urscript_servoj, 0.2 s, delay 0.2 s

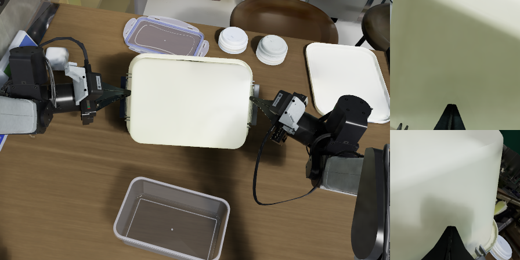R joints -3 124 64 52 -64 -42, 495 -107 147, 48 88 -6, 74 -37 57, 0. L joints 11 123 68 28 76 48, 477 161 129, 40 -91 -11, -87 -34 -35, 0. Camera 2 -3 719, 57 1 -82, 14 -99 8
servoj([-0.0604, 2.1581, 1.1170, 0.9060, -1.1240, -0.7261]) # right
rq_move(255) # right
servoj([0.1982, 2.1384, 1.1795, 0.4808, 1.3278, 0.8307]) # left
rq_move(255) # left

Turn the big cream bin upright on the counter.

servoj([-0.0198, 2.1793, 1.1062, 0.9365, -1.1933, -1.2124]) # right
servoj([0.1387, 2.1472, 1.1856, 0.5270, 1.3557, 1.4081]) # left
